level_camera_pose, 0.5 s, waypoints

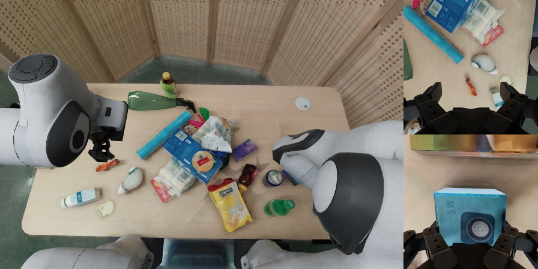R 388 891 204, 0 100 0, 72 0 -69, 70. L -257 597 220, 0 100 0, -4 0 -100, 85. Camera 920, 0 93 38, 100 0 0
R597723301500600500572500431070 L436649305500600500496500400085

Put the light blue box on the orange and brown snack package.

R597710301500600500554499416030
